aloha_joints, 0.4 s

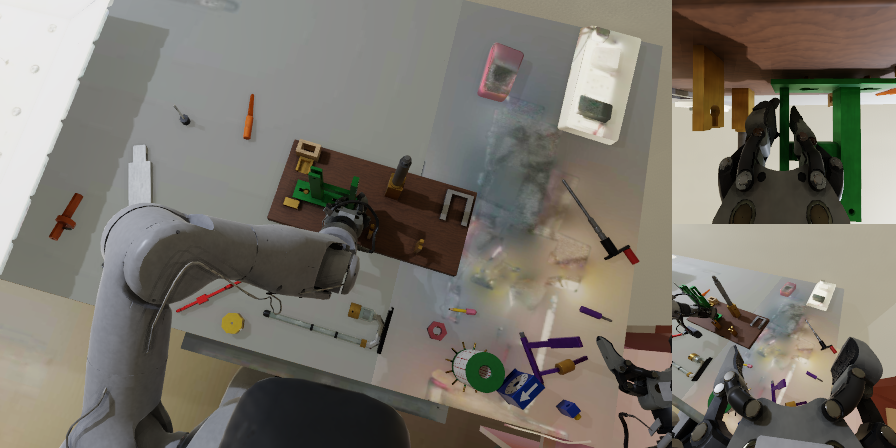R joints -92 -51 155 -122 0 -28 79, 353 -448 320, 89 37 -26, 38 -92 2, 121. L joints -34 -88 50 -102 86 -38 -32, 503 38 72, 71 -3 -71, 5 100 1, 13. Camera 242 4 1031, 21 6 -98, 26 -97 0
[-0.595, -1.530, 0.865, -1.780, 1.510, -0.671, -0.561, 0.11, -1.611, -0.884, 2.703, -2.126, 0.000, -0.487, 1.386, 1.00]

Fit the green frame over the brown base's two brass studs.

[-0.595, -1.562, 0.901, -1.767, 1.486, -0.632, -0.564, 0.00, -1.611, -0.884, 2.703, -2.126, 0.000, -0.487, 1.386, 1.00]
